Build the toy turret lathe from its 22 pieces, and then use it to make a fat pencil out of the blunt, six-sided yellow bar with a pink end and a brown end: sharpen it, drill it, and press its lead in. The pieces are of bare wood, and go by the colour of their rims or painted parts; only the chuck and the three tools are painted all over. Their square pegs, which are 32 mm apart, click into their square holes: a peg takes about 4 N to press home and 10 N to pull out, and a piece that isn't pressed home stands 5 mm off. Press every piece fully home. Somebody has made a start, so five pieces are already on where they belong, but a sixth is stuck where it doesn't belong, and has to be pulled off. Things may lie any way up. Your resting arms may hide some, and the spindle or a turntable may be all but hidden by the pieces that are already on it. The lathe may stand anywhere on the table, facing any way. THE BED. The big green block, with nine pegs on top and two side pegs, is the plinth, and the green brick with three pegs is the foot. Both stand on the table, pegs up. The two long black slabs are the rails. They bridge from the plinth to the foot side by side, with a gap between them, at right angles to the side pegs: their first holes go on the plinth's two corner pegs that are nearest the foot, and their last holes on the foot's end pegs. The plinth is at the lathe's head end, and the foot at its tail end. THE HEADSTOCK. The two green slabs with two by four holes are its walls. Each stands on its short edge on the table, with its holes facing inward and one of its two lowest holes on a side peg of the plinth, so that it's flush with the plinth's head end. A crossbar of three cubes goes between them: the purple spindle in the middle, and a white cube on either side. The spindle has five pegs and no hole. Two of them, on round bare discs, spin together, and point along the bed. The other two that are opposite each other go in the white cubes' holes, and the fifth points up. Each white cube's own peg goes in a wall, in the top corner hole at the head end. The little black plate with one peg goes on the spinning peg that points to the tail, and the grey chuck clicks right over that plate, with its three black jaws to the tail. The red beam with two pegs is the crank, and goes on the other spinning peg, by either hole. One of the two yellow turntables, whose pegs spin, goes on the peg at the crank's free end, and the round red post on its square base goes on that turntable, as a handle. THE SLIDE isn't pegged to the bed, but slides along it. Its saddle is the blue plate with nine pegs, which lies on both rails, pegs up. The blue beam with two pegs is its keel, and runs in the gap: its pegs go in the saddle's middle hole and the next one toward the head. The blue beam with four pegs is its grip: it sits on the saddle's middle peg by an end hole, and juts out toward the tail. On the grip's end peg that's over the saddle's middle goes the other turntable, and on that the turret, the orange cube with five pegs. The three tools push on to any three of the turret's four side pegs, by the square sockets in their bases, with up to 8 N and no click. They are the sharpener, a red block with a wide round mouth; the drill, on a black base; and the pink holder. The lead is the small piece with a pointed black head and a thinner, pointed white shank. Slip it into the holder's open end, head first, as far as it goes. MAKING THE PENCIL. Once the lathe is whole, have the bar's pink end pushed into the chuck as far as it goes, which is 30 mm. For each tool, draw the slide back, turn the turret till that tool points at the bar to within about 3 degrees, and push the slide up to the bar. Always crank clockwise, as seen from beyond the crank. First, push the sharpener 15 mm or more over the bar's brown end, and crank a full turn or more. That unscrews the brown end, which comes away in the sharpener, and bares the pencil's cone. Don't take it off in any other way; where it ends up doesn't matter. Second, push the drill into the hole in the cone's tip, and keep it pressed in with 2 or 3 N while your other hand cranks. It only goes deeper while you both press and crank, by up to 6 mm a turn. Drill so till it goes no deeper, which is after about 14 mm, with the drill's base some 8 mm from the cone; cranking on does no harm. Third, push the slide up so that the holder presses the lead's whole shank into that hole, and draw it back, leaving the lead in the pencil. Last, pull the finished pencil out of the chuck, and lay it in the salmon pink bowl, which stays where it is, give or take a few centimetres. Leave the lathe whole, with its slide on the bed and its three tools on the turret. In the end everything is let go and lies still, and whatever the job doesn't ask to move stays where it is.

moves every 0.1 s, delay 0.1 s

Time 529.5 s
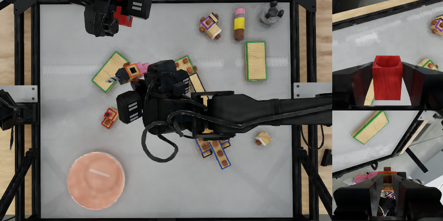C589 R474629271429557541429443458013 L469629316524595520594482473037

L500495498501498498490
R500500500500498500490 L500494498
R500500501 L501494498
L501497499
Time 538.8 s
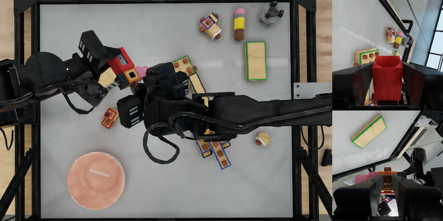C589 R474630269428559537431443456013 L465629284569557546546418533038

R500499504 L505499497498506499490
R500498505 L505498497499506499490
R499499504 L504499496500503499490
R499499504 L503499495
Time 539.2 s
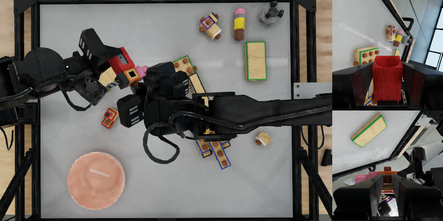C589 R474629269428558538431443456013 L465629285570556543546417532038

R500498504 L502499495
R500498504 L503499495
R499499504 L503499495
R500499504 L503499495
R500498504 L503499496
R500499504 L503499496
R500500499499500500515 L500500501500500500490
R499501493499498499515 L496499506501497500490
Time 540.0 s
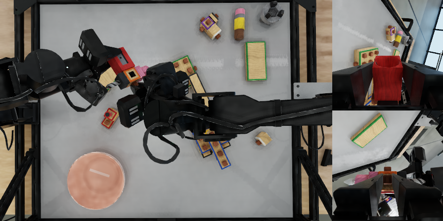C589 R474629269428558538431443456014 L465629285570556543546417532038

R499500496500498500513 L498500504
R507494493 L499488502
R515489489 L500476501
R512488491500505503500 L500478498494496498490
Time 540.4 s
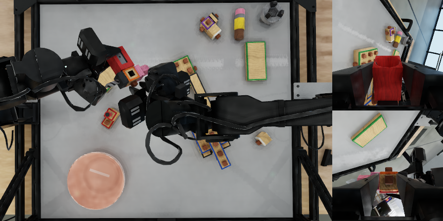C589 R477627267428558537431443455027 L465625285570556544546417532038

R506492496501510506500 L500488497487492496490
R500497500502513509500 L499496495483491495490
R496501502503514509500 L498498496483491496490
R495504502503515510500 L498499495483491496490
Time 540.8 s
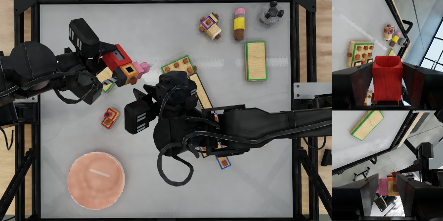C589 R477624267429549551431437465027 L464621283569561540537424553038

R496503501502515511500 L499499495483490496490
R497502500502514512500 L499502495483490496490
R499502500502513512500 L498503495483490496490
R497505504502511511500 L497505495484490497490
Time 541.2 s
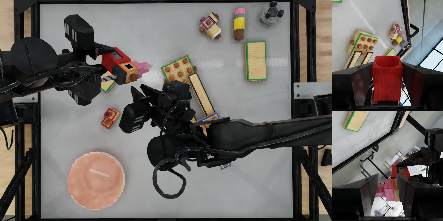C589 R476625268434535567436427476027 L464622282567565535523437574038

R494506508501510510500 L498505495484490497490
R495505506501506506500 L499503497490493498490
R497503501 L499505496490493498490
R498501499 L499507496487491498490
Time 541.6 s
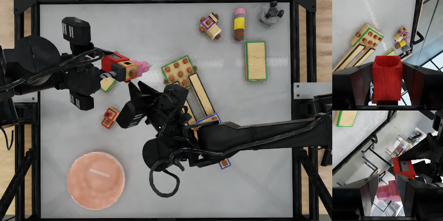C589 R475626271438528573442421481027 L463623280566568531513449585038

L498511495485489498490
L498511495486490498490
L498507497490493499490
L499507497491494499490
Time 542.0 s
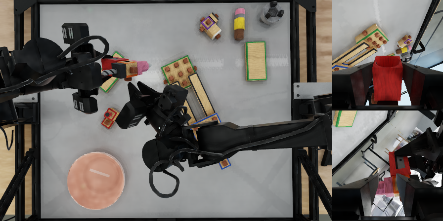C589 R475626271438528573442421480027 L462627278564572526498467594038

L499507498492494499490
R499500499 L499508498492494499490
L499507498493494500490
R499500501 L499507498494495500490
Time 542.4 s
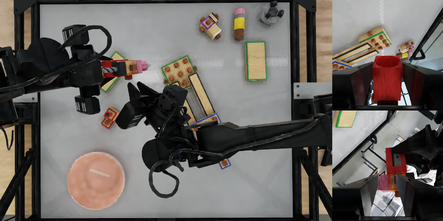C589 R475627270438528573442421480027 L462630278563574524491477597038

R499500501499500500500 L499506498494495499490
L499505498495496499490
L499504498495496500490
L500504498495496500490
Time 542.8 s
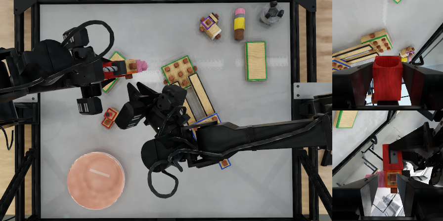C589 R474626270438529573441421481027 L461632277562575522485484597038

L500504498496496500490
L500502499497498499490
L500502499497498499490
L499503500497497500490
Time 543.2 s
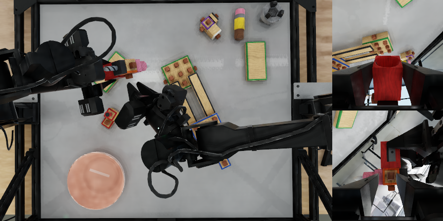C589 R474626270438529573441421481027 L461634276561576520480490597038

L499503499496497500490
L499504499496496500490
L499505498496496500490
L500504498495496500490
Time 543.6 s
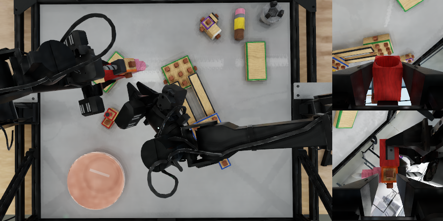C589 R474627270438529573441421481027 L460636276560577519476495597038

L500504499496497500490
L500502499497498499490
hold
hold
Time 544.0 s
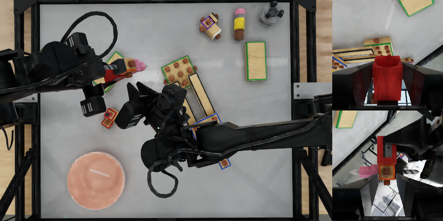C589 R474627270438529573441421481027 L460637275560578518473499596038

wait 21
R499501503
R497502504
R497502505501500499500
R498501504
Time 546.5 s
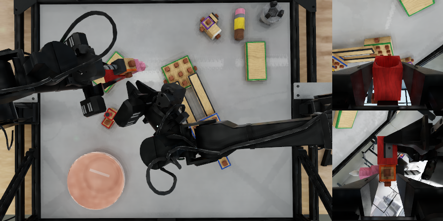C589 R473627272438529573441422481027 L460637276560578518473499596038

R498501504
R498500504501499500500
R498501504
R497501504
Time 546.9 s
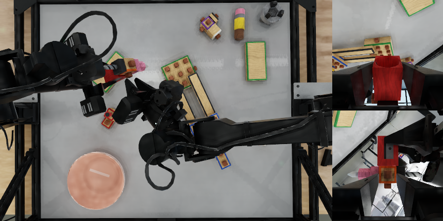C589 R473628273437528573441422479027 L460637276560578518473499596038

R497501503
R498501502
R498501503
R497501503
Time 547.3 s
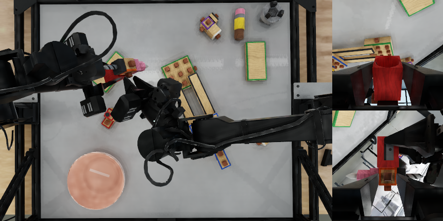C589 R472628274437528573441422479027 L460637276560578518473499596038

R497501503
R497501503
R498500502
hold
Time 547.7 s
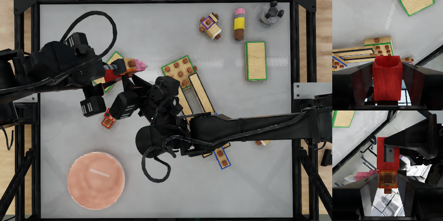C589 R471629276437528573441422479027 L460637276560578518473499596038

R500499500500500500472
R501500501500500500472
R500500501500500500484
R500500500500500500487
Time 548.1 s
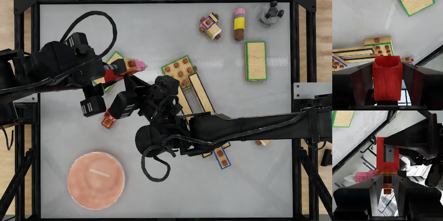C589 R470629276437528573441422479013 L460637276560578518473499596038

R500499500500500500487
R500500500500500500487
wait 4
L500499500500500500515
L500500500500500500515
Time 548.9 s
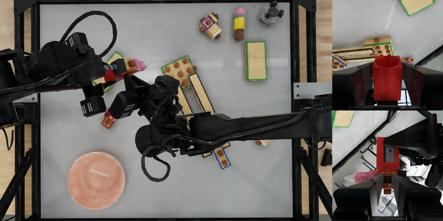C589 R470629276437528573441422479013 L460637276560578518473499596038

L500500500500500500513
hold
hold
hold
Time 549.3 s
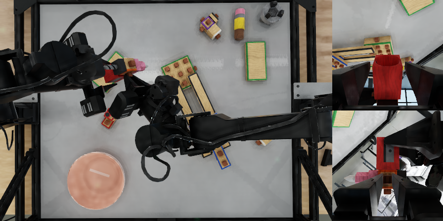C589 R470629276437528573441422479013 L460636276560578518473499596051

hold
R500500499 L497495499
L493490498
L491488498
R500499499 L494491499
R500490498 L487481496
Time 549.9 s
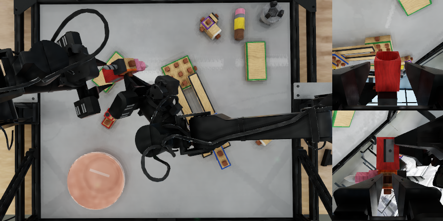C589 R471629276437528573441422479013 L457633275560578518473499596051

R501480498 L478469494
R503467494496496500490 L482457495
R503461488491493501490 L489452497
R504469488491494501490 L495469498
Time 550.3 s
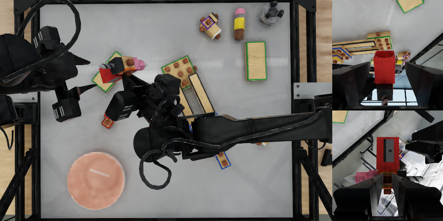C589 R471618273434533568441422481013 L451617273561577518472499596051

R505481492493496500490 L498491499
R506488494495497500490
R505488495495497500490
R505488495495497500490
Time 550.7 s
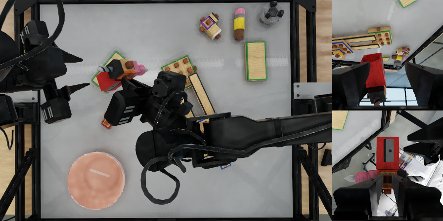C589 R473611270432538562442420485013 L450615273561577518472499596051

R504489495496497500490
R504490496496498501490
R504492496496499500490
R505493496497499500490
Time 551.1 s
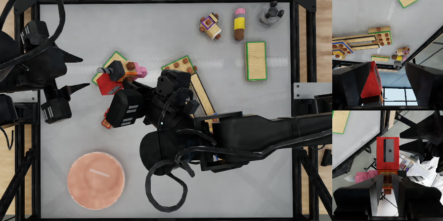C589 R474608268430542558442420488013 L450615273560578518472499596051

R505493497497499500490
R504495497
R504494497498499500490
R504495498498499500490
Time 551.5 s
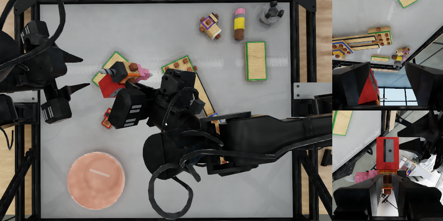C589 R476606267430544556442419490013 L450615273560578518472499596051

R503495498497499500490
R503496498
R503496498498499500490
R503496498
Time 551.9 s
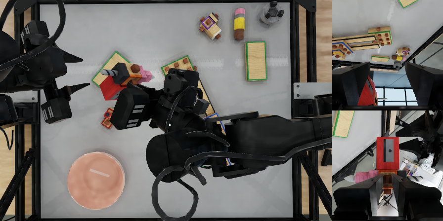C589 R477604266429546554442419492013 L450615273560578518472499596051

R502495498498499500490
R502496499
R503495498498499501490
R503496498
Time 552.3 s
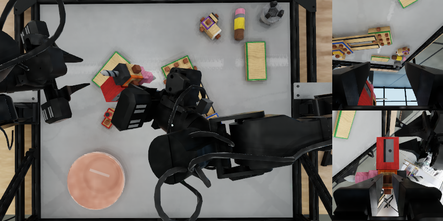C589 R478603266429547552442419493013 L450615273560578518472499596051

R503496498498499500490
R503497499
R503496499498499500490
R502497499
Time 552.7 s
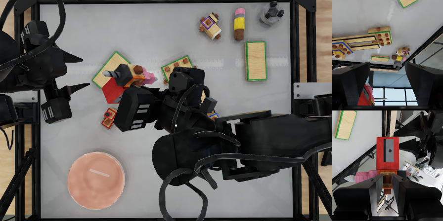C589 R479601265428548550441419494013 L450615273560578518472499596051

hold
hold
hold
L498502499
L496503498
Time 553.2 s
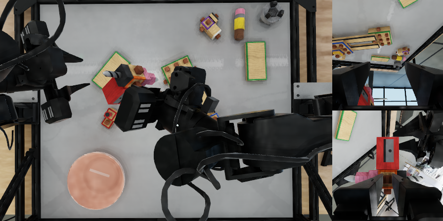C589 R479601265428549549441419494013 L450615273560578518473499596051

L495503498
L497501499
hold
hold
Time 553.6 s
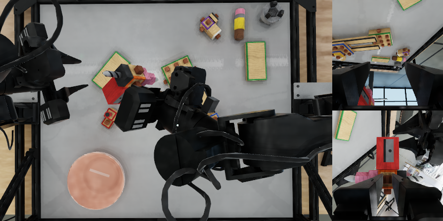C589 R479601265428549549441419494013 L449616272560578518473499596051

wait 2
R500502499
R502505497496500500490
R505508494491501502490
R509513490487501503490
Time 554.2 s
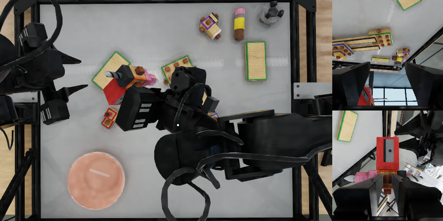C589 R480603264428551547442419499013 L449616272561578518473499596051

R512518487484501503490
R514521485480501502490
R518524483477502502490
R521527481475504501490
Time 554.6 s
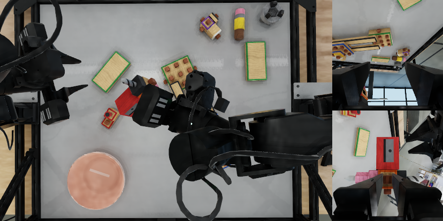C589 R487611258428560535444420522013 L449616272561578518473499596051

R524529479474505500490
R527530478472507499490
R530531478471508497490
R532531478471509496490
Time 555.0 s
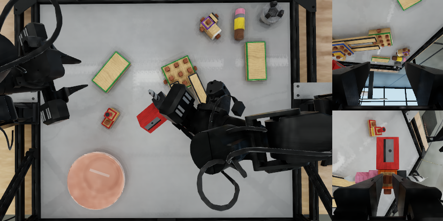C589 R498623250433572518447437556013 L449616272561578518473499596051

R534530479472509495490
R534529479473510494490
R533527480475510493490
R532525482477510492490
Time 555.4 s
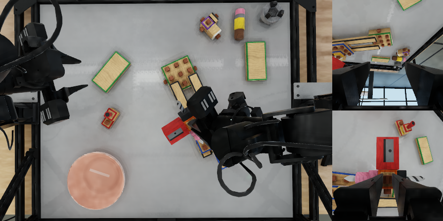C589 R513634242441581499453467582013 L449616272561578518473499596051

R530522484480510492490
R526519487483509492490
R521514489486507493490
R516510492490505495490
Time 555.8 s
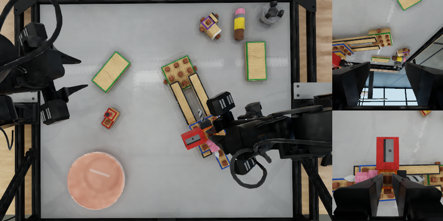C589 R524642236450586487463493593013 L449616272561578518473499596051

R510506496494503497490
R504503498
hold
hold
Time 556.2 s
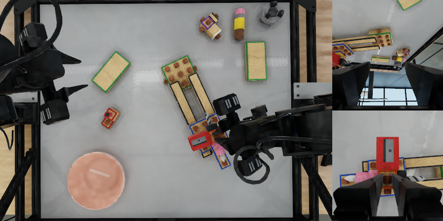C589 R527643235452586484466499594013 L449616272561578518473499596051

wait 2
R499500499
R499501499
R499502499
R499503499
R500503500
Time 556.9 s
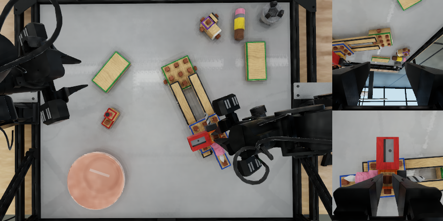C589 R526644235452586484465498594013 L449616272561578518473499596051

R501503500
R500503501
R500503500
R501502500
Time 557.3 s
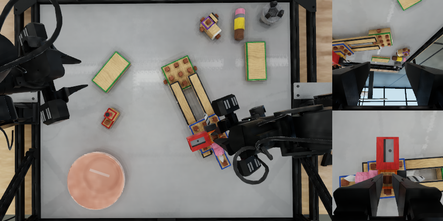C589 R526644235451586483465498594013 L449616272561578518473499596051

R501502500
R501503501
R501502501
R501502500
R501502500
R501502500
R501502500
R503501500500500498490
R504500501
R503500502
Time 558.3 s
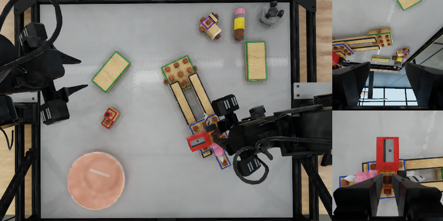C589 R527644235453587484465499594013 L449616272561578518473499596051

R501500501
R502500501500501500490
R502500500500503500490
R501501499500501500490
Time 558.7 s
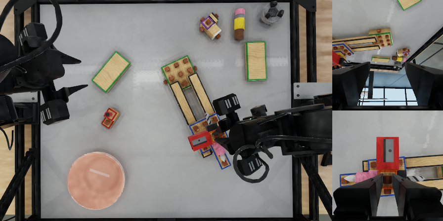C589 R527644235452586484466499594013 L449616272561578518473499596051

R501501498500498500490
R500501498500495500490
R499500498500495500490
R499500499500499500490
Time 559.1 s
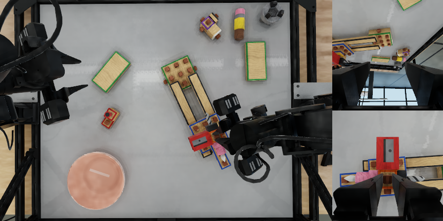C589 R527644235453586482463499593013 L449616272561578518473499596051

R499500500500503500490
R499500501500504500490
R499500502500504500490
R501501502500501500490
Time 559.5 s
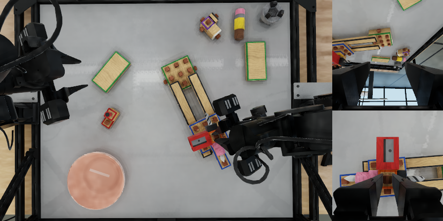C589 R527644235452586484467499594013 L449616272561578518473499596051

R502500501500498500490
hold
R500500499
hold
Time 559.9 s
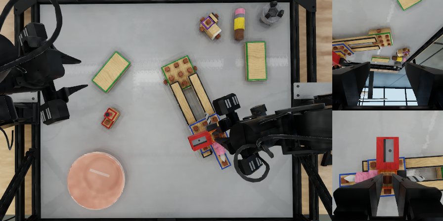C589 R527644235452586483465499594013 L449616272561578518473499596051

hold
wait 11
R499501499
R500500498500497500490
R502500498500494500490
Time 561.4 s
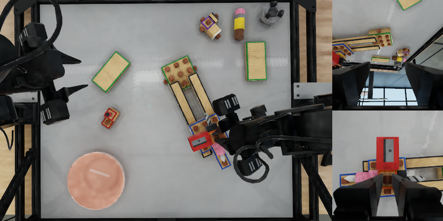C589 R527644235453586483464499593013 L449616272561578518473499596051

R501499498500500500490
R498499499500506500490
R497500500500508500490
R497499501500506500490
